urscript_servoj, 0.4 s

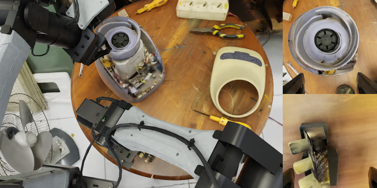R joints 69 111 76 -56 8 6, 148 84 28, 12 -7 -99, 88 -45 14, 86. L joints 2 79 82 -68 19 35, 313 184 237, 42 -31 -85, -60 -80 0, 61. Camera 13 -3 730, 35 13 -93, 16 -98 -8
servoj([1.1992, 1.9440, 1.3245, -0.9714, 0.1336, 0.1016]) # right
rq_move(33) # right
servoj([0.0333, 1.3740, 1.4303, -1.1789, 0.3318, 0.6037]) # left
rq_move(98) # left

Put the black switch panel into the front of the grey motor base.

servoj([1.1992, 1.9440, 1.3245, -0.9700, 0.1370, 0.1048]) # right
rq_move(135) # right
rq_move(99) # left
